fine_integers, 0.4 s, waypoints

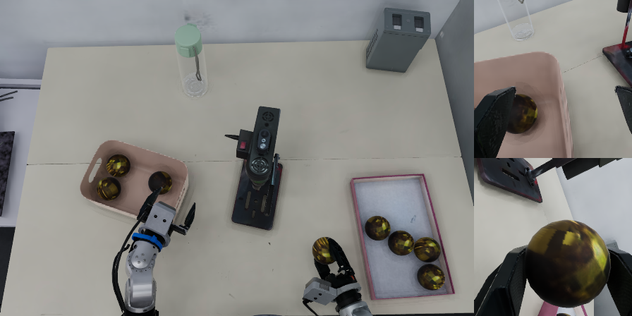R 249 -139 105, 92 33 -18, 30 -35 89, 56. L 349 197 127, 89 -33 -31, -38 -91 -14, 80. Camera 55 58 1079, 39 0 -92, 3 -100 1
24908,-13916,10469,15543,14138,16132,5607,34897,19729,12680,23690,-6042,17711,8049

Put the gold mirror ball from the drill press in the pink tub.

27046,-4159,9640,9856,18552,17279,4551,30215,12925,11794,20742,-7860,16544,8120
